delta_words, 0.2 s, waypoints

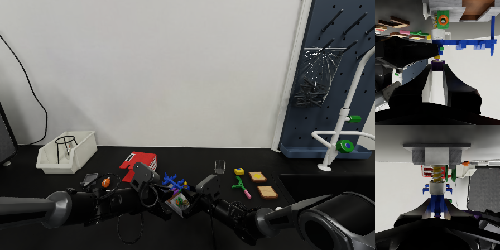R 2 442 475, -71 10 69, -70 0 -72, 20. L -59 407 429, 66 37 65, -70 0 71, 13. Camera 531, 0 39 92, 100 0 0

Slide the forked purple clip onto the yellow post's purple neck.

R right 0 close 20 L right 5 away 4 ccw 1 close 13
